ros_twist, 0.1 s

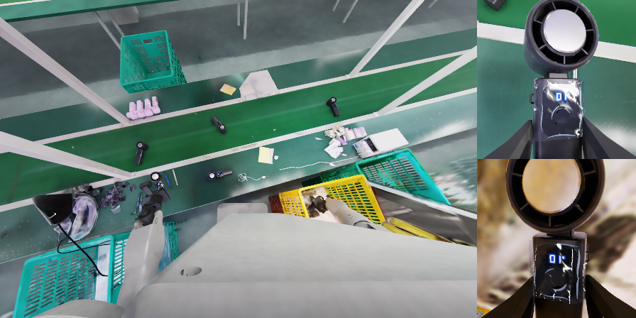R 165 -564 -202, 0 -2 -100, -82 -57 1, 41. L 247 477 167, 62 30 -73, 44 -90 0, 40. Base. Camera 162 58 918, 33 -1 -94, 0 -100 1

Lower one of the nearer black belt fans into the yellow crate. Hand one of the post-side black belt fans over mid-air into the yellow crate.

right_twist: {linear: {x: 0.025, y: 0.019, z: 0.003}, angular: {x: 0.03, y: -0.05, z: 0.01}}
right_gripper: {position: 0.066}
left_twist: {linear: {x: 0.000, y: 0.000, z: 0.000}, angular: {x: 0.00, y: 0.00, z: 0.00}}
left_gripper: {position: 0.000}
cmd_vel: {linear: {x: 0.000, y: 0.000}, angular: {z: 0.00}}
